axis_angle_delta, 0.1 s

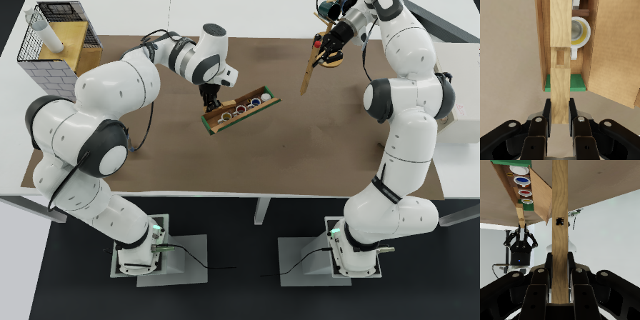R 562 -240 240, -60 70 -38, -76 -65 1, 18. L 436 151 128, -11 15 -98, -86 -50 2, 21. Camera -203 21 1079, 40 0 -92, 1 -100 0

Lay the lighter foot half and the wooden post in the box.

right position: 0.0 0.0 0.0; rotation: 0.77 0.12 -0.62 0.1; gripper: 0.0
left position: 0.6 0.4 -0.8; rotation: 0.60 -0.79 -0.16 1.3; gripper: 0.0
